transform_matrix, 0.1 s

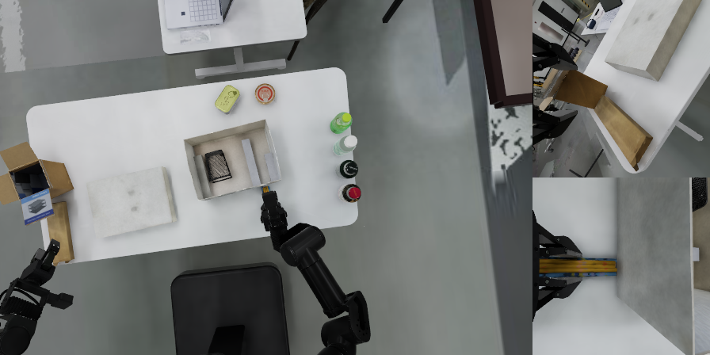R 442 -261 21, 45 7 -89, 14 -99 -1, 31. L 394 458 184, 70 3 -71, -40 85 -35, 60. Camera 470 -233 1366, 6 -2 -100, -11 -99 1
right matrix: 0.882 0.139 0.451 0.442 0.119 -0.990 0.074 -0.261 0.457 -0.011 -0.890 0.021; gripper: 0.031
left matrix: -0.590 -0.399 0.702 0.394 -0.531 0.847 0.035 0.458 -0.609 -0.352 -0.711 0.184; gripper: 0.060

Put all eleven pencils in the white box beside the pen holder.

right matrix: 0.882 0.140 0.451 0.441 0.119 -0.990 0.074 -0.261 0.457 -0.012 -0.890 0.024; gripper: 0.026
left matrix: -0.590 -0.398 0.703 0.394 -0.530 0.847 0.035 0.458 -0.609 -0.351 -0.711 0.184
